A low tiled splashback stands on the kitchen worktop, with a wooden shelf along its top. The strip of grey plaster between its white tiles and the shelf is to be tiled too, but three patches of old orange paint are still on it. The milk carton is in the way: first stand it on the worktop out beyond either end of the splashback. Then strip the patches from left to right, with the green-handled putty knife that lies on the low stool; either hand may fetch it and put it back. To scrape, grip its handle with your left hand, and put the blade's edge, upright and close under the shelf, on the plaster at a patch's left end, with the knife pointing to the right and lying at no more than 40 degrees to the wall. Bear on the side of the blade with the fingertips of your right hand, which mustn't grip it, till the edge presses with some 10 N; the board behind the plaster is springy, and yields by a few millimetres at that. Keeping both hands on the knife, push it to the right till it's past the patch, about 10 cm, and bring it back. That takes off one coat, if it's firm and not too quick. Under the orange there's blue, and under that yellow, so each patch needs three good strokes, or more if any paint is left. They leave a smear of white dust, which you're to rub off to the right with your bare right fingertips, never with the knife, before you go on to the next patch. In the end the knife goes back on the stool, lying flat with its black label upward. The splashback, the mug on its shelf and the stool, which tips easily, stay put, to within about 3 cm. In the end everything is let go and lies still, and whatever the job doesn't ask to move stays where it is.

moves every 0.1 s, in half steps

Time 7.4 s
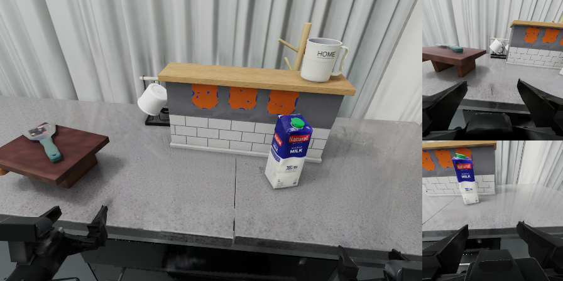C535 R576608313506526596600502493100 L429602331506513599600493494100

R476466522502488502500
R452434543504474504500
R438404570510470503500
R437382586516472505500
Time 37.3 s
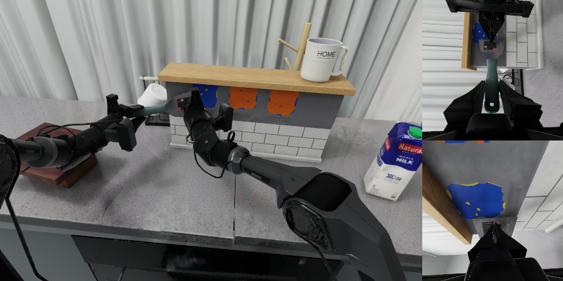C535 R481577409470498595499600502000 L448579398554501584502600498027

R448490503502492502500 L467474485506494501490
R460492500500494502500 L481476486506498501490
R468490503 L491474487506500501490
R472486504 L495472490
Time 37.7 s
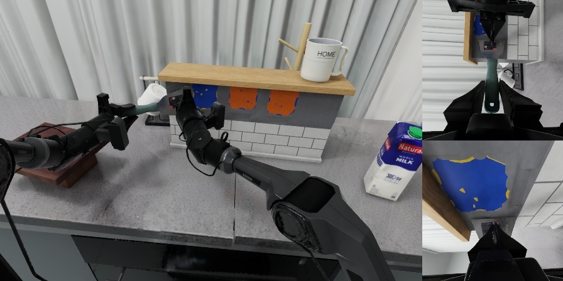C535 R475576410468497595499600502000 L442578398550501586503600498027

R474482506 L497468490506502501490
R482484504 L505470490506504503490
R492486503 L515468489507506505490
R500488504 L523468488507506505490
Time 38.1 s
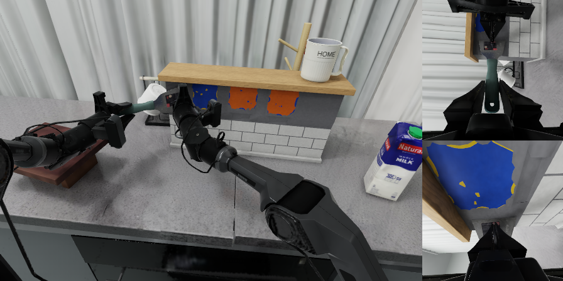C535 R474575411469497595498600502000 L441577399550501587503600497027

R505486508 L527466488507506505490
R509486509 L533464489506506503490
R509486509 L533466489506506501490
R509486509 L533468489506508501490
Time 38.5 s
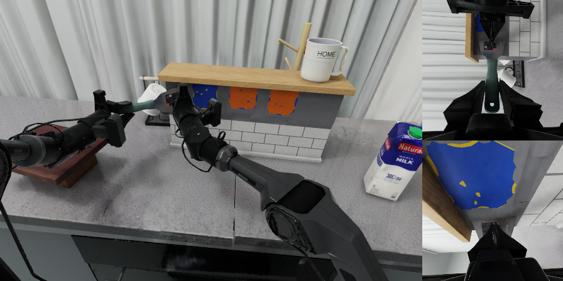C535 R473575412468498595498600502000 L441576399549502587501600498027

R509488509 L533470489506508499490
R509486509 L531470489506508499490
R509486507 L533470489506508499490
R509488507 L533470489506508499490
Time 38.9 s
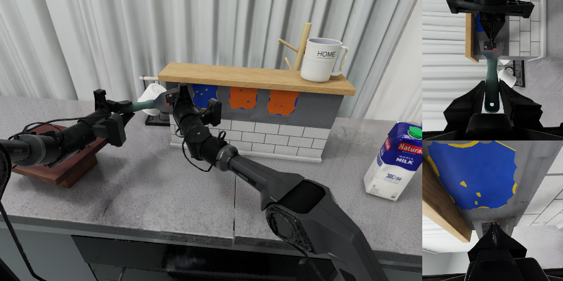C535 R474575412468498595499600502000 L441576399548502587500600498027

R509488507 L531474489506508499490
R509488507 L529476489506510497490
R507488507 L531476489506510497490
R509488507 L529474489506510497490
R507490507 L529476489506508497490
R507490507 L529478489506508497490
R507490507 L527478490506508497490
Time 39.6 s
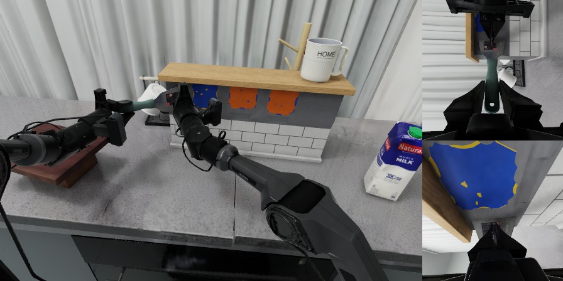C535 R474575412468498595498600502000 L441575399548502588500600498027

R507490507 L527478490506510497490
R507490507 L527478490506510497490
R507490507 L527478490506510497490
R507490507 L527478490506510497490
R507490507 L527478490506510497490
R507490507 L527478490506510497490
R507490507 L527478490506510497490
R525490506500500502500 L547476490506512497490
R542490502500504502500 L565472490506516497490
R556492501500506502500 L580472493506518497490
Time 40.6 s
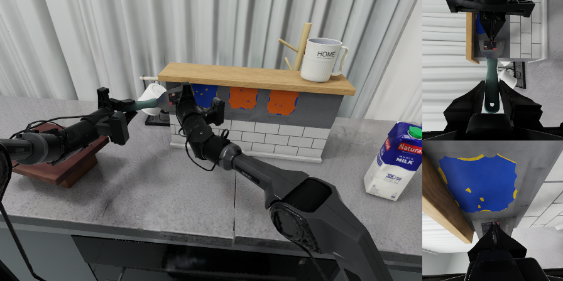C535 R477574411469498595499600502000 L444575399549502587500600497027

R562494500500510502500 L584476492506520497490
R564496502500510502500 L583480490506522497490
R566496502500510502500 L583482490506522497490
R566498502500510502500 L584484492508522497490
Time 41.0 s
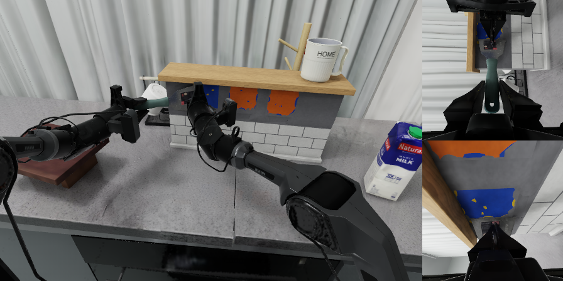C535 R486573410473498596498600502000 L452574400554503584500600497027

R568498502502512502500 L586484492506522497490
R566498502502514502500 L585484490506520499490
R566496502502514502500 L583484490506520499490
R564498502500512502500 L581486491508520499490
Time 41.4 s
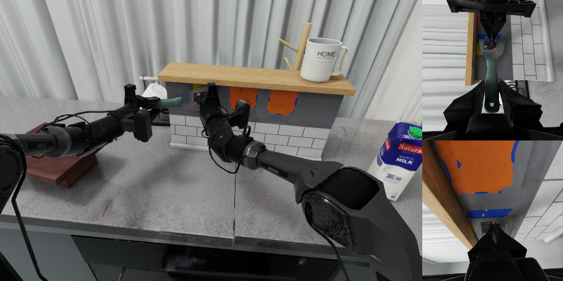C535 R495573409478498598498600502000 L461574401559503581499600497027

R562498502500512502500 L579486491508520497490
R552496501502510502500 L567490488506516499490
R540496502502508502500 L555492487506514499490
R520508494502506502500 L533506483508510499490
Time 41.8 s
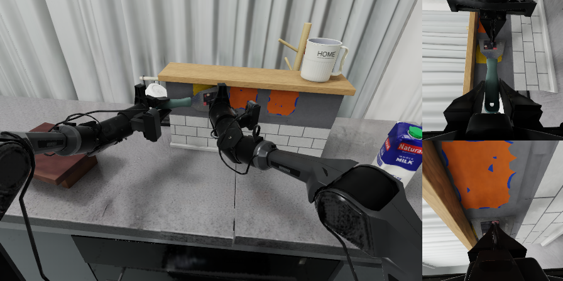C535 R501573408481499598498600501000 L467574401562502579501600497027

R505520486 L514520481508508501490
R475520490502500500500 L484518479506502501490
R444514497502494500500 L452512480506496501490
R422504503504488500500 L426504485504490502490
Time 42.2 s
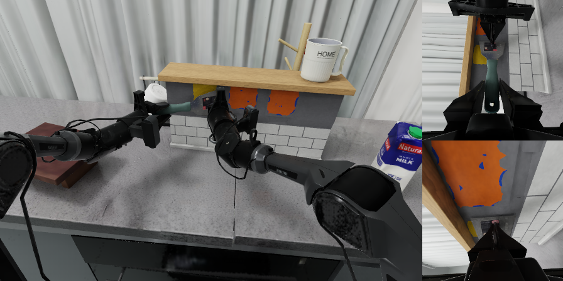C535 R498576407480498598498600501000 L465577399562500578503600498027

R410500506504486500500 L414496486506486503490
R408500506502486500500 L414494486507486505490
R410502506500486500500 L415494488505484506490
R412502506500486500500 L419492487505486506490
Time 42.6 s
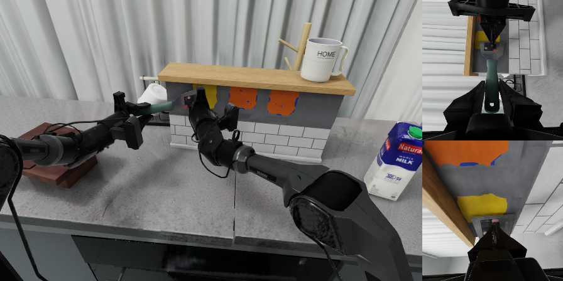C535 R484575409472497596498600503000 L452577398556500583502600499027

R414500506500486500500 L421492489502486504490
R431492510500490500500 L439486491502492502490
R447488513498494500500 L457482494
R477486516 L486478495
